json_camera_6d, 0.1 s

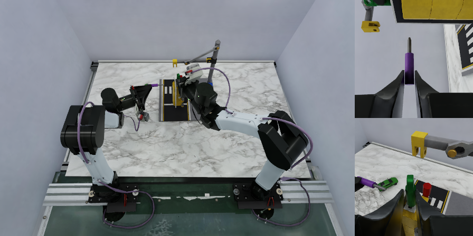R 8 -165 797, -46 -78 41, 89 -40 24, 14. L -126 -139 841, 92 -35 19, 2 51 86, 13. Camera 840, 0 -49 -87
{"right": {"position": [0.008, -0.165, 0.797], "rotation": [0.025, -0.478, -0.878, 0.886, -0.397, 0.241], "gripper": 0.014}, "left": {"position": [-0.126, -0.139, 0.841], "rotation": [0.402, 0.785, -0.471, 0.018, 0.508, 0.861], "gripper": 0.013}}

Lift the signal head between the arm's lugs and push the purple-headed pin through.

{"right": {"position": [0.009, -0.170, 0.803], "rotation": [0.013, -0.461, -0.887, 0.958, -0.248, 0.143], "gripper": 0.000}, "left": {"position": [-0.122, -0.138, 0.840], "rotation": [0.394, 0.788, -0.472, 0.017, 0.507, 0.862], "gripper": 0.000}}
